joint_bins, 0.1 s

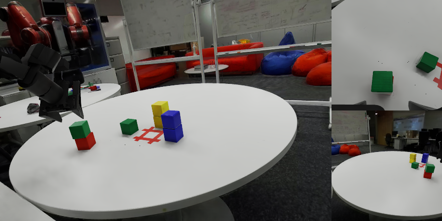R joints 0 81 56 -19 -25 -23, 364 55 142, 65 42 -64, 54 -84 0, 74. Camera 45 -583 328, 75 57 -32, 55 -82 -16

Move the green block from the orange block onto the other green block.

129 129 128 130 129 129 255
